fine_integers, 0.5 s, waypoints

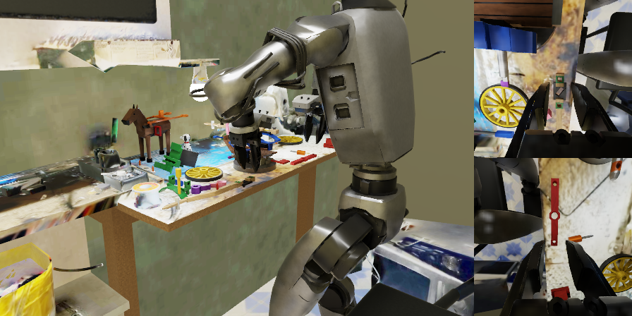R 157 -131 53, 0 26 -97, 100 -3 -1, 27. L 161 125 38, 1 -23 -97, -100 -5 0, 28. Camera -363 749 302, 64 -71 -29, -74 -67 0
15726,-13064,5306,-21108,-20507,-2721,2651,16104,12542,3849,21505,-20526,2525,2845

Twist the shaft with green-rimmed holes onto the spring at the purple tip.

15738,-13062,5302,-21095,-20519,-2726,2772,16055,12246,1444,21536,-20474,2446,2934
